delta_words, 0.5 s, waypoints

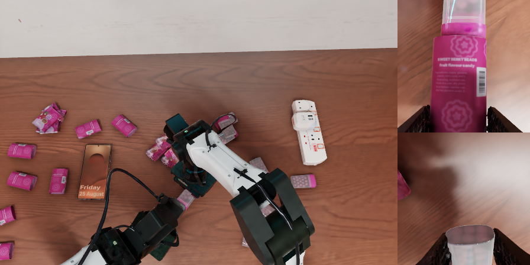R -15 861 227, -9 97 -21, 78 -6 -62, 35. L -86 851 134, 26 89 37, 81 2 -59, 42. Camera 920, 0 91 42, 100 0 0

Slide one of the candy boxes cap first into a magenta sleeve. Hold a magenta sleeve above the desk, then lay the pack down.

R left 10 up 11 near 5 tipaway 1 tipleft 2 close 4 L right 1 up 3 away 3 tipaway 1 tipright 1 close 4
